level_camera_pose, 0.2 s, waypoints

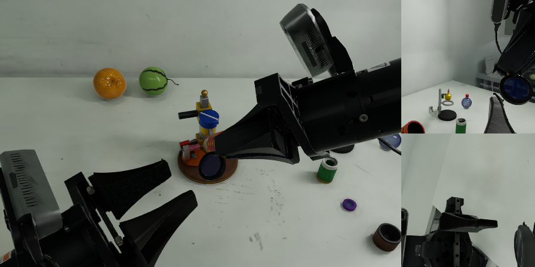R 31 234 242, -84 52 16, 54 77 33, 4. L -26 254 202, 81 -16 57, 57 -6 -82, 42. Camera 527, 1 67 74, 100 -1 0
R508558311416552516554577533004 L493563300581484557557494418042

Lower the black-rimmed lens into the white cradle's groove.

R508558311416552516554577533000 L493563300581484557557495418042
